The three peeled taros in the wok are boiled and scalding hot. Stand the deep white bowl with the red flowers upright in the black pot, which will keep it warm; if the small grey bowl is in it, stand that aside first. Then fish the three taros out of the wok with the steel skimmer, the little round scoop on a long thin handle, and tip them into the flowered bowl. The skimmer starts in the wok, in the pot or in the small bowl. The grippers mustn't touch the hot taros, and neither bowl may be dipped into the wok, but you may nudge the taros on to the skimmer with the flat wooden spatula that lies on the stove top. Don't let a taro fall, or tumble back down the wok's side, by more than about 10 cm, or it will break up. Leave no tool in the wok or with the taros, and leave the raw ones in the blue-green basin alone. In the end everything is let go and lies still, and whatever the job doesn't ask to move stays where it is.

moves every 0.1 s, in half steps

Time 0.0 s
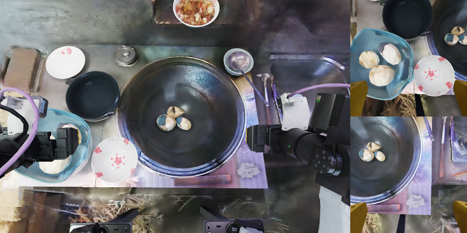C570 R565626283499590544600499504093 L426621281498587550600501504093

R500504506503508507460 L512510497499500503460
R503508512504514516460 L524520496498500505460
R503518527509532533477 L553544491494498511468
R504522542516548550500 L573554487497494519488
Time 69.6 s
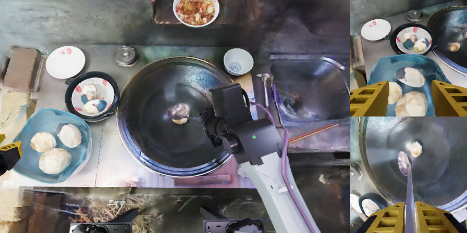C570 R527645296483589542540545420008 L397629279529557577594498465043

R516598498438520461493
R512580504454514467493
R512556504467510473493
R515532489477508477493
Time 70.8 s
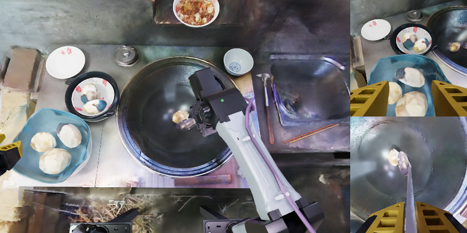C570 R526659300501598519537517409008 L397629279529557577594498465043

R511504480491500493493
R507502486494500496493
R502502490
R500502496
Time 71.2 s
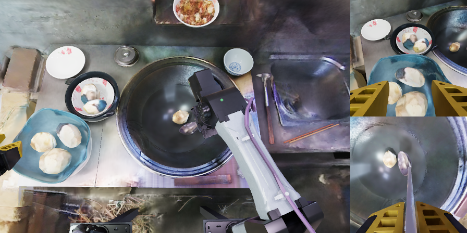C570 R528659298504599516537514408008 L397629279529557577594498465043

hold
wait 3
R499514503498500501493
R498528505496500500493
R498550510492500497493
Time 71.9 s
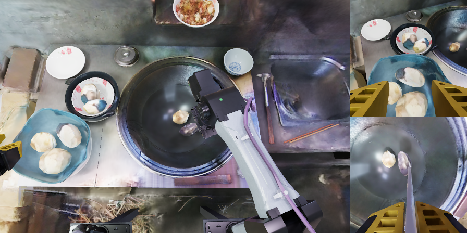C570 R528660298504599514537512408008 L397629279529557577594498465043

R497568514490500496493
R497576519493500499493
R494576522
R493564529505500502493
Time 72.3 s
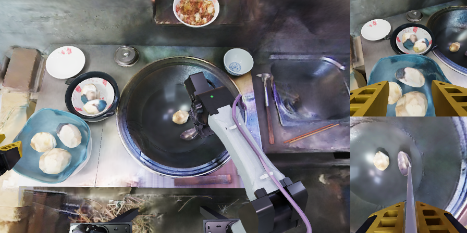C570 R527670299506599509537506407008 L397629279529557577594498465043

R489558535510500504493
R487550540514500507493
R485546541516500506493
R480532545516500508493
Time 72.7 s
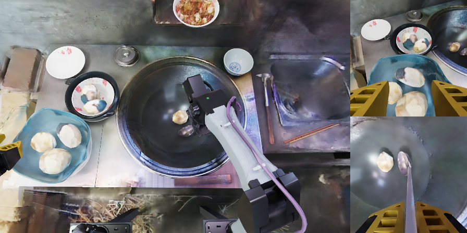C570 R526676303505599512537509408008 L397629279529557577594498465043

R476522547516500508493
R473514550517500510493
R471508551517500510493
R467500557520500511493
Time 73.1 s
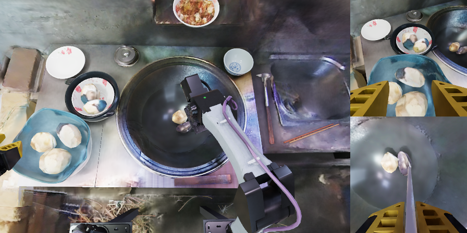C570 R524679307504599515537512408008 L397629279529557577594498465043

R462492566525500513493
R459484573528500514493
R457478579530500515493
R456474581533500517493
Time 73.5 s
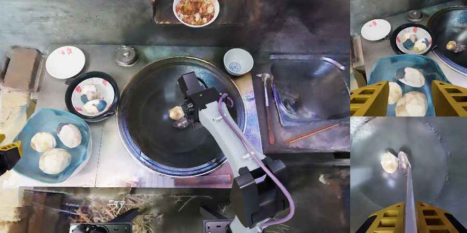C570 R521680310503598518537515409008 L397629279529557577594498465043

R454472582533500517493
R454470582533500517493
R453468585534500518493
R454466587536500518493
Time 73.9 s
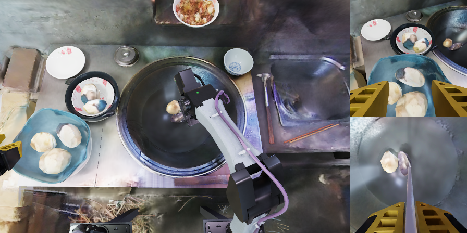C570 R518680315501598522537520409008 L397629279529557577594498465043

R451458594539500521493
R447450600543500521493
R444444606546500522493
R446442603544502523493
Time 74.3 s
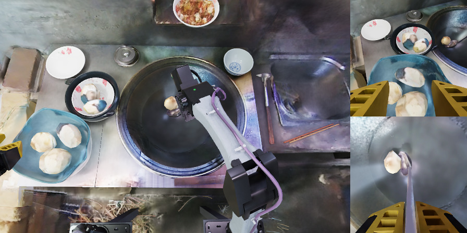C570 R515679321498596527537526411008 L397629279529557577594498465043

R448442600542502522493
R454446591539502521493
R457448583538500519493
R465450571534500518493
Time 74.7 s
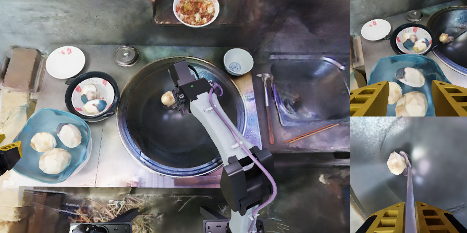C570 R512678326496595532536531412008 L397629279529557577594498465043

R466452569533500517493
R467452566533500517493
R467452566533500517493
R469454565533500517493
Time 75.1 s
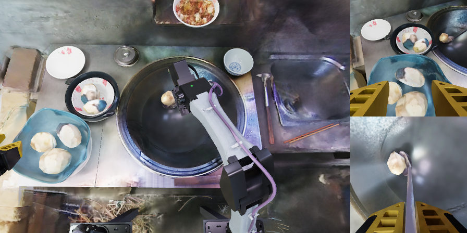C570 R512678326496595532536531412008 L397629279529557577594498465043

R469454565533500517493
R468456563533500517493
R471460560530500515493
R474464556528500514493
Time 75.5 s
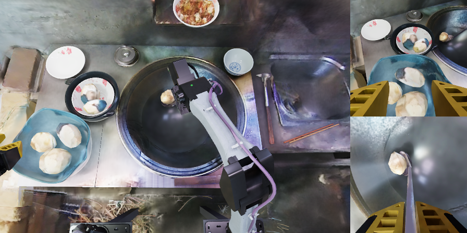C570 R511676327495594534536533413008 L397629279529557577594498465043

R474464556528500514493
R473464555528500514493
R475466554527500513493
R477468553527500513493
R476468551527500513493
R476470551527500513493
R476470551527500513493
R481474543530500514493
R485476532532500515493
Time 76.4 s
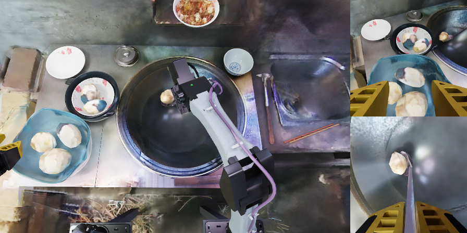C570 R511676327495594534535534413008 L397629279529557577594498465043

R496488510541500520493
R504496494549500523493
R511504480554500525493
R515506474554500525493
